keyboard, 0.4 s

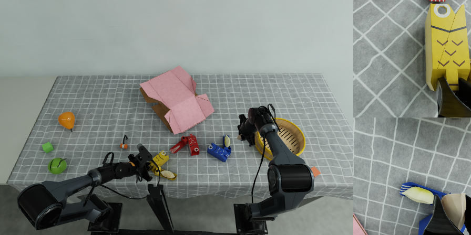R 278 827 460, 0 100 10, 17 9 -98, 22. L -145 893 349, 42 83 36, 66 -1 -75, 12. Camera 939, -2 82 57, 100 2 0

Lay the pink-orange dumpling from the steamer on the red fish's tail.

R> a47 f2 s2 q5 x22 L> x12
